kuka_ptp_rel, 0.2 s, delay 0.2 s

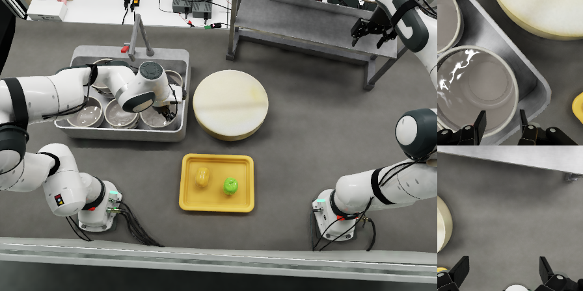R joints 0 -1 -1 -94 0 86 4, 519 -522 438, -11 1 -99, -6 -100 0, 89. L joints -62 -13 20 -147 14 133 -11, 331 246 183, 6 6 -100, -65 -75 -8, 47. Camera -190 7 1220, 35 0 -94, 4 -100 1

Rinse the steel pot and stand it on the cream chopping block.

L: PTP_REL {A1 0.00, A2 0.16, A3 -0.15, A4 0.15, A5 0.01, A6 -0.06, A7 -0.08}
L: GRIP(46.0)
